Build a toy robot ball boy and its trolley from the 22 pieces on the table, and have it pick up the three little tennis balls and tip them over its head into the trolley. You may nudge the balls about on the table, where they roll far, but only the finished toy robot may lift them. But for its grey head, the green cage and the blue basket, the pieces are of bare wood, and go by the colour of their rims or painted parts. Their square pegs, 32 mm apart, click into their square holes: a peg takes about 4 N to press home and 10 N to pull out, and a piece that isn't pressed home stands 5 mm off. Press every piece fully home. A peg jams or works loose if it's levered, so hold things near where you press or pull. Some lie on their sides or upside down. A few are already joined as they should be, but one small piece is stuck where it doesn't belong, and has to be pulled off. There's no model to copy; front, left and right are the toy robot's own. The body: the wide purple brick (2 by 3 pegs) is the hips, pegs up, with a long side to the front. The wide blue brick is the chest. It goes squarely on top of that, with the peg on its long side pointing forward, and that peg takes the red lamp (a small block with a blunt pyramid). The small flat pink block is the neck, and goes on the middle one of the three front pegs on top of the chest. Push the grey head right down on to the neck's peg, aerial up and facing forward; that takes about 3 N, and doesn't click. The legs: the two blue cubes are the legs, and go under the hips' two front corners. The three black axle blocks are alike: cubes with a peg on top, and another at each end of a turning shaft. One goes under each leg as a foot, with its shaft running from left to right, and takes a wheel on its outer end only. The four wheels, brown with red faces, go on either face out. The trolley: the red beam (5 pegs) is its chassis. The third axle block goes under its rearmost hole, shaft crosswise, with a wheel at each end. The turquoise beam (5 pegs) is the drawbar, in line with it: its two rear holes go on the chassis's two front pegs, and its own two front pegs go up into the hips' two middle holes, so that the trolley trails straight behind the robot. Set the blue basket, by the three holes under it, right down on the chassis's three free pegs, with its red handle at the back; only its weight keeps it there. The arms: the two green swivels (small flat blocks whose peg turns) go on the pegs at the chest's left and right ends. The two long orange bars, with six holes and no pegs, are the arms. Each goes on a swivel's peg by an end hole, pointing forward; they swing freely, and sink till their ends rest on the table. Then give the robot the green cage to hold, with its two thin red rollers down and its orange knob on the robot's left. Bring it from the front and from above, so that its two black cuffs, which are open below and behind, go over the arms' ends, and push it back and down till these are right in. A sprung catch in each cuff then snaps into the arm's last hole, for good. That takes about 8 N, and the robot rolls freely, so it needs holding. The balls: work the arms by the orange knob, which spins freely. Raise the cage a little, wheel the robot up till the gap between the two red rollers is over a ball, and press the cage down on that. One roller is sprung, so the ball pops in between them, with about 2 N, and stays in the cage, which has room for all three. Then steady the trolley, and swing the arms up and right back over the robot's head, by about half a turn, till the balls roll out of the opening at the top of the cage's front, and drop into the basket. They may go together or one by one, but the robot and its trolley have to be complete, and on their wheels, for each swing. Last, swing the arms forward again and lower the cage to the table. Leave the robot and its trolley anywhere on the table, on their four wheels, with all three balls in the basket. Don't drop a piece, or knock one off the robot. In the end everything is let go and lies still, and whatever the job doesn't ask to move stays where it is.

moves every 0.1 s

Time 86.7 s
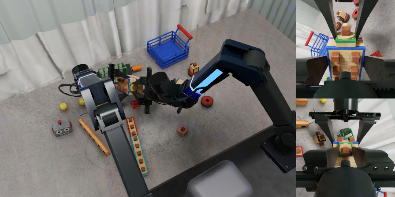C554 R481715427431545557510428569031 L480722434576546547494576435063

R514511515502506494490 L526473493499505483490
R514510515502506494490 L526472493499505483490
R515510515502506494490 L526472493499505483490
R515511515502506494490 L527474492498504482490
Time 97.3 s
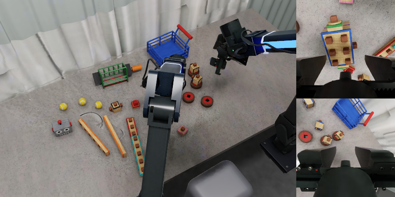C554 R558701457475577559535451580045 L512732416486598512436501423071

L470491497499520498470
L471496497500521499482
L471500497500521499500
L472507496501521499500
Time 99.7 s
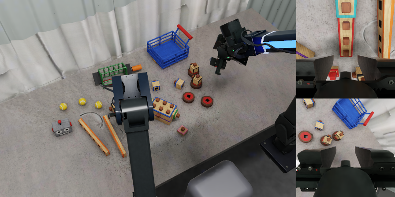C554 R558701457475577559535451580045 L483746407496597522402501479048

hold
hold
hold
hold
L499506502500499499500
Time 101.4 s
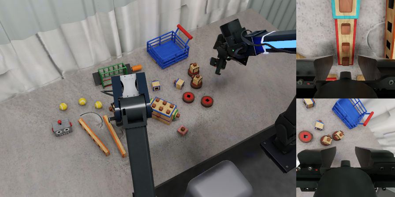C554 R558701457475577559535451580045 L482754408497597523402502479048

L500499502500500500460
L500499501500500500460
L500499500500499500467
L500500500500499500470
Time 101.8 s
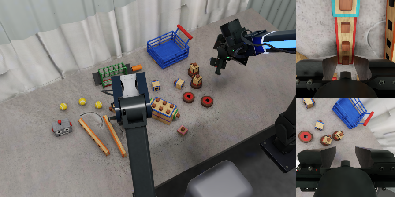C554 R558701457475577559535451580045 L482754409497597523402502479031

L500500500500500500470
L500499500500500500470
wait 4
L499488502
L498477503499499500490
L492470512500497500490
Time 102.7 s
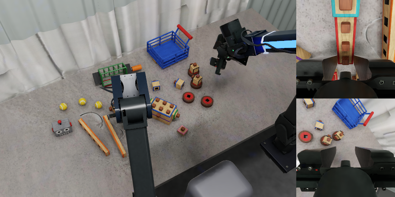C554 R558701457475577559535451580045 L482749410497597523403502478031

L488472517500495501490
L483479520499493500490
L481483522499492500490
L484491515498493500490
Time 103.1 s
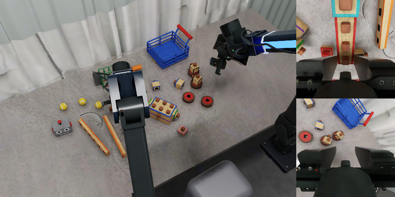C554 R558701457475577559535451580045 L476740420496597524405503470031

L486495510498494500490
L487496510498495500490
L485495511499495501490
L490497507499496501490
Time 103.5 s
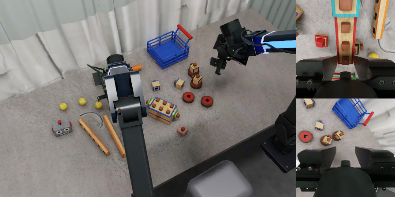C554 R558701457475577559535451580045 L471737425494597523407503464031

L492502504499497501490
L491505503
L490505503499498501490
L493503502
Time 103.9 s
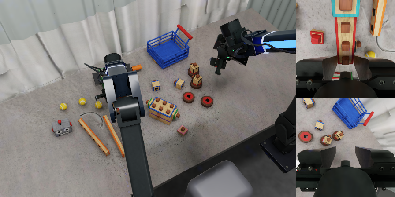C554 R558701457475577559535451580045 L469738426494597522408503461031

L496505501
L497508500
L496509500
L495508501
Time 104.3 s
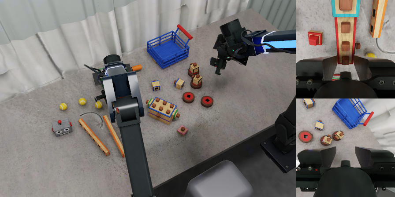C554 R558701457475577559535451580045 L468741426494598521408502461031

L496506501
L497504501
L498502501
L498502501
L498502501
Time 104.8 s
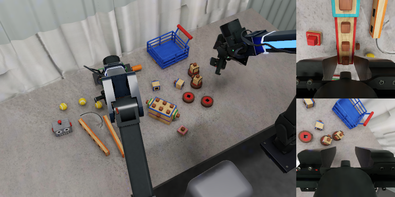C554 R558701457475577559535451580045 L468742426493598521408502461031

L498502501
L498500501
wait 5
L499503499
L497505498
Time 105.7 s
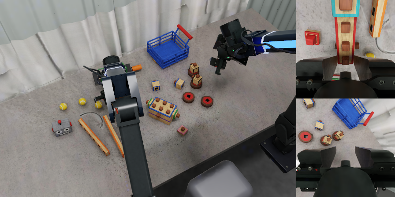C554 R558701457475577559535451580045 L467742427493597522408502461031

L497505497
L499505497
L501504499
L502505499
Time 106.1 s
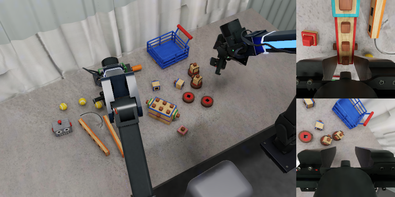C554 R558701457475577559535451580045 L466743426493597522408502460031

L502505499
L501504499
L502504498
L502504498
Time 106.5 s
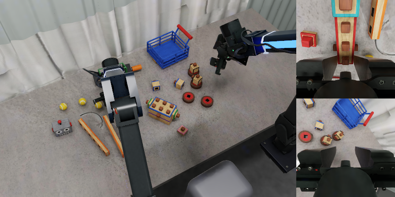C554 R558701457475577559535451580045 L466744426493597522408502460031

L502504497
L502504496
L502503497
L502502497
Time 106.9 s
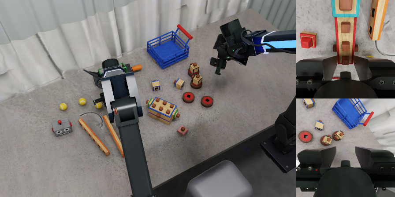C554 R558701457475577559535451580045 L466745426492597522408502460031

L502502497
L502502497
L502502497
L502502497
L502501497
L502501497
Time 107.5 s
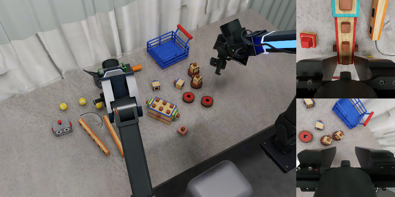C554 R558701457475577559535451580045 L466745426492597523408502460031

L502501497
L502501498
L501501499
L501501499
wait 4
L502506495498500498490
L503511492497500497490
L503516487494500497490
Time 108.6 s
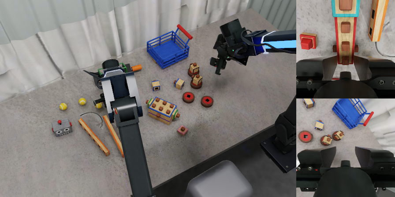C554 R558701457475577559535451580045 L466746425493597522408502460031

L504518484491500498490
L503517482490500498490
L504520480491500499490
L505522478491500499490
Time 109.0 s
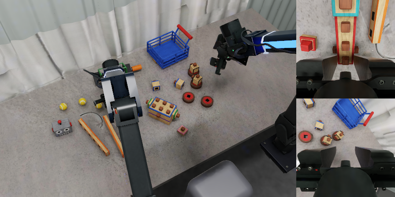C554 R558701457475577559535451580045 L467746425493598519408502461031

L506524477491500499490
L507525476491500499490
L507526476490500499490
L507526475491500498490
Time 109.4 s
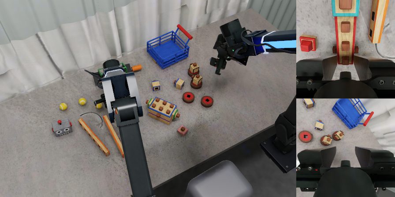C554 R558701457475577559535451580045 L467746425492598520408501461031

L508526473492500497490
L507526474491500496490
L506526474488500496490
L506526474488500496490
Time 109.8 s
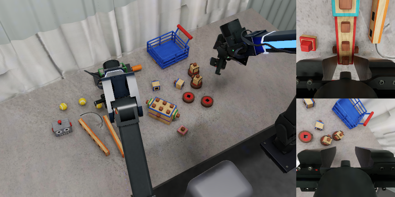C554 R558701457475577559535451580045 L467746425492598520408501461031

L506526474489500496490
L506526473489500497490
L506526474490500497490
L506526474490500497490
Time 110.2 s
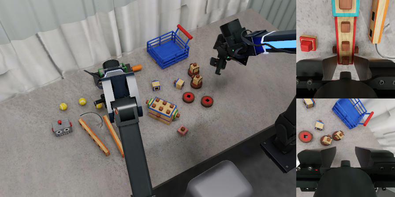C554 R558701457475577559535451580045 L467746425493598520408501461031

L506525474489500497490
L506526474489500497490
L506525474490500497490
L506525474490500497490
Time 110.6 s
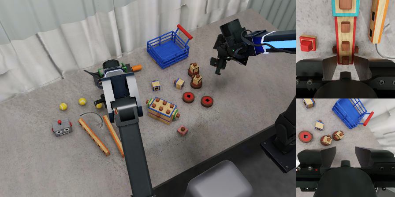C554 R558701457475577559535451580045 L467746425493598520408501461031

L506525474490500497490
L506525474489500497490
L506526474489500497490
L506526473489500497490
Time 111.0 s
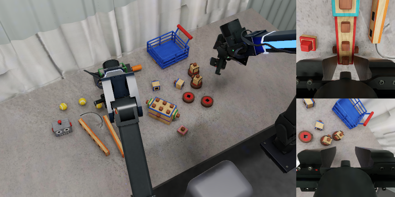C554 R558701457475577559535451580045 L467746425493598520408501461031

L506525473490500497490
L506525474490500497490
L506526474489500497490
L506526474489500497490
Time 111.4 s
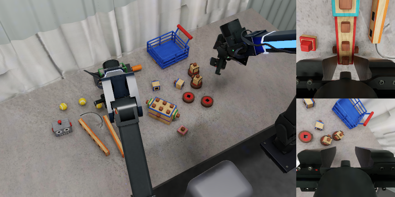C554 R558701457475577559535451580045 L467746425493598520408501461031

L506525474490500497490
L506525474490500497490
L506525474490500497490
L506526474489500497490
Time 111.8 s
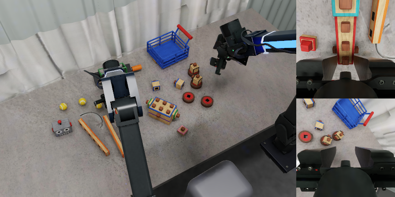C554 R558701457475577559535451580045 L467746425493598520408501461031

L505521479491500497490
L504515483493500498490
L503511488495500498490
L502508491497500499490
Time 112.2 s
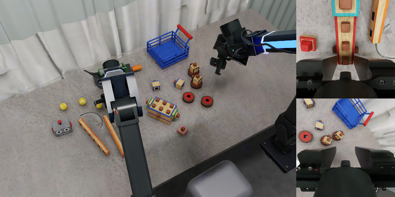C554 R558701457475577559535451580045 L467746425493598520408501461031

L501505495498500499490
L500500499499500500490
R488501504503492501500 L501495499
R477501507505484501500 L501489499500500499490
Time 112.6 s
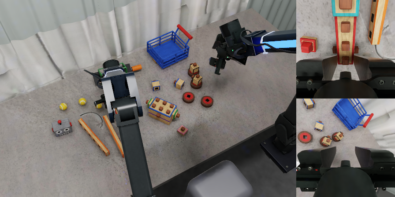C554 R556701458472576559531450580045 L467746424493598518408501461031

R470501508506480502500 L501484501501499498490
R469499507507479503500 L500479504
R470499505509479503500 L500476508504498498490
R470498504509479503500 L500476509504498497490
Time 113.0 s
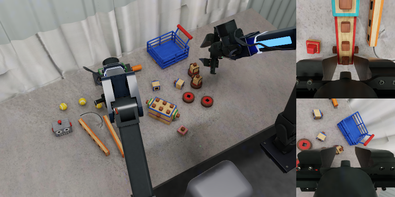C554 R545702459455570555513444582045 L469742422497599515408503461031

R472498503510479502500 L502478509504498496490
R472498502510479502500 L503479508504498495490
R473496501511480503500 L505479507504497493490
R474496501512480503500 L506480507504497492490
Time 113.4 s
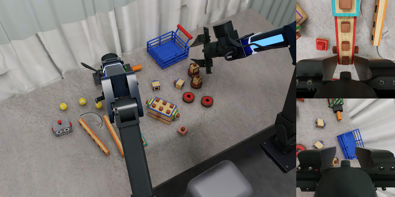C554 R536702459440562549496436576045 L472737422505599515409510459031

R475496500512480503500 L507480507503497491490
R476496499513481503500 L508481507503497491490
R477495497514481503500 L508481506503496491490
R478494497514481503500 L508481506503496490490
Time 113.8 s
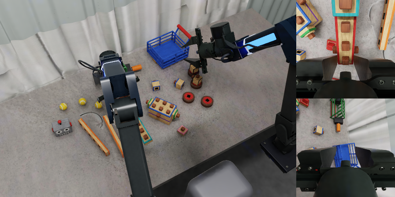C554 R528702458427554542482425564045 L476732422516598514412521457031

R479495496514482504500 L508479507504496490490
R480495495515482504500 L508478506504496490490
R481495493515482504500 L509478506503496490490
R481494493515482504500 L509478506503496490490
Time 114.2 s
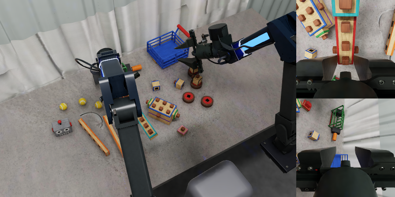C554 R522701455416544533474416547045 L480727422528595515417532453031

R482494492516483504500 L509478506503496490490
R484495491517483504500 L508478505503496490490
R485496490517483505500 L508477505503496490490
R486496490517483505500 L508477505502496490490
